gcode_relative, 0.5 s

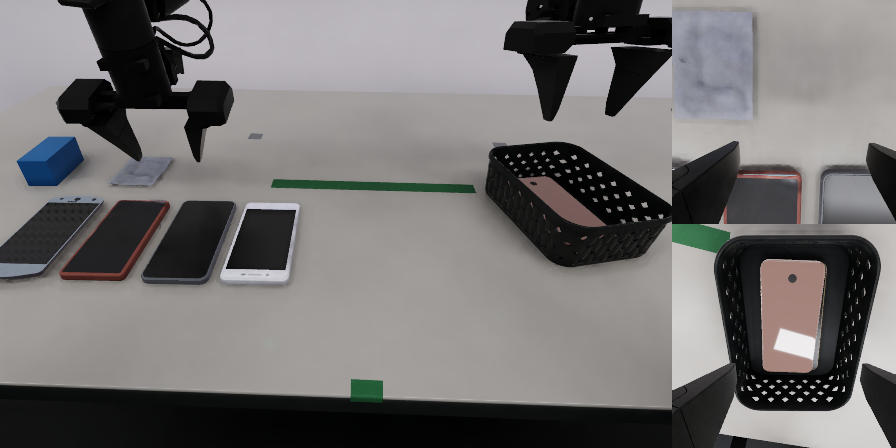R 355 -258 138, -15 -3 -99, 22 -97 0, 79. L 378 238 61, 19 0 -98, 1 -100 0, 77. Camera -100 10 302, 81 1 -59, 2 -100 1

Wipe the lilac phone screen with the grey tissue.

T1 G91 G1 X0.0 Y0.0 Z0.0 A0.0 B0.0 C0.0 S79.8
T2 G91 G1 X42.3 Y39.7 Z-6.2 A0.3 B6.3 C-0.1 S78.5
